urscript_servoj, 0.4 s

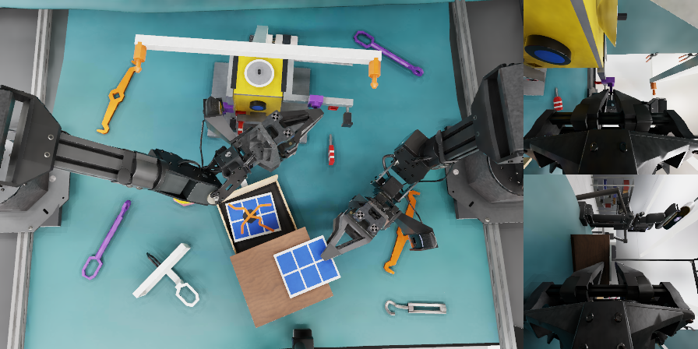R joints 1 27 61 137 88 91, -152 -119 87, -70 71 -1, -1 1 100, 24. L joints -7 27 21 -50 -60 -59, 70 -91 160, 57 -82 0, -1 -1 100, 8. Camera -150 0 778, 20 -1 -98, -2 -100 0
servoj([0.0155, 0.4796, 1.0693, 2.3891, 1.5437, 1.5935]) # right
rq_move(158) # right
servoj([-0.1280, 0.4764, 0.3677, -0.8775, -1.0504, -1.0278]) # left
rq_move(223) # left

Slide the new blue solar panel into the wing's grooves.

servoj([0.0364, 0.4803, 1.0501, 2.3978, 1.5416, 1.6002]) # right
servoj([-0.1311, 0.4972, 0.3770, -0.8899, -1.0515, -1.0255]) # left
rq_move(255) # left
